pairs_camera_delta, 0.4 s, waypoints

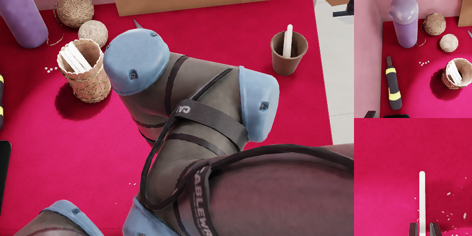R 23 86 726, 25 50 83, -6 86 -50, 14. L -325 -172 471, 10 6 99, 99 -4 -10, 87. Camera 700, -8 -51 -86

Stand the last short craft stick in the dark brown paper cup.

R: position x=+3 y=+9 z=+15 rotation rx=+0.1 ry=+0.2 rz=-0.5 grip=-1 | L: grip=+1
